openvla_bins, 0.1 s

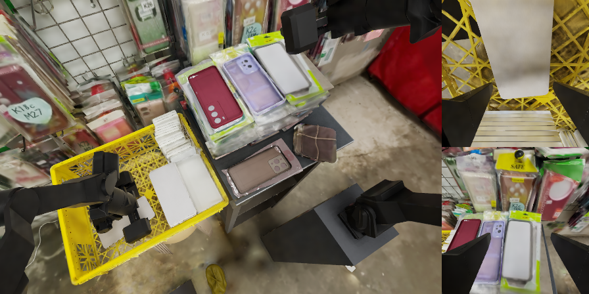R 157 -230 414, -36 -33 87, 88 -42 21, 86. L -234 182 653, 13 40 91, -46 -79 41, 85. Camera 752, 0 -45 -89

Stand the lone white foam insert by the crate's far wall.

128 128 128 128 128 128 254 129 127 128 121 117 133 255
